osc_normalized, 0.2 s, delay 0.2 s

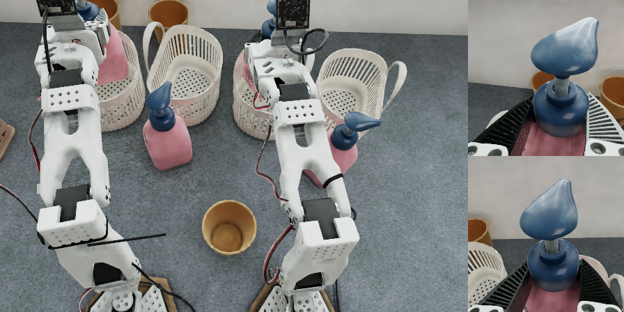R 358 -66 186, 93 12 -35, 14 -99 3, 35. L 361 199 192, 93 22 -29, 22 -97 -3, 34. Camera -13 4 553, 43 -5 -90, 2 -100 6

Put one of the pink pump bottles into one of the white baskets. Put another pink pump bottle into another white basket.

[0.011, 0.011, -0.137, 0.006, -0.029, 0.001, 0.59, 0.008, -0.001, -0.127, 0.015, -0.060, 0.001, 0.60]
